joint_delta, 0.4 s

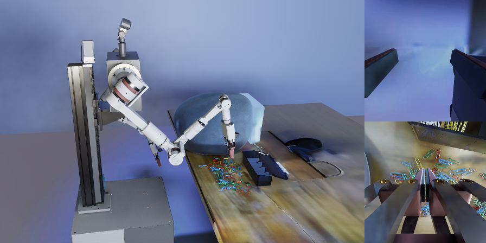R joints 134 -90 -82 -91 -4 125 -15, 583 -326 63, 18 2 -98, 11 -99 0, 1. L joints -51 -81 103 -105 8 48 -20, 284 432 -336, 30 0 -95, 1 -100 0, 78. Torso joints 476. Base. Camera 25 -1959 873, 17 92 -34, 98 -18 0

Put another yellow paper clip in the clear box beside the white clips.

R616512519632467484528499 B500500500
